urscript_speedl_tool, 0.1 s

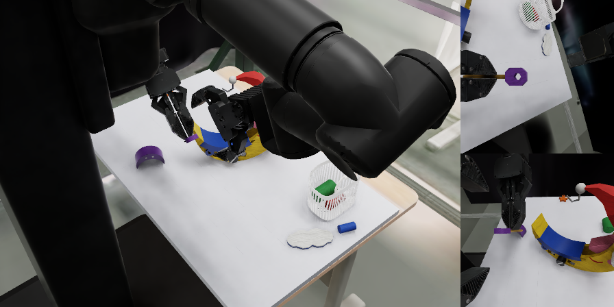R -48 665 785, -42 72 56, 45 69 -56, 106. L -101 737 864, 43 71 -56, -88 19 -44, 7. Camera 898, 0 68 73, 100 0 0

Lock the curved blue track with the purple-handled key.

speedl(in_tool([-0.015, -0.013, 0.006, 0.01, -0.08, 0.08]), a=5) # right
rq_move(5) # right
speedl(in_tool([0.000, 0.000, 0.000, 0.00, 0.00, 0.00]), a=5) # left
rq_move(255) # left
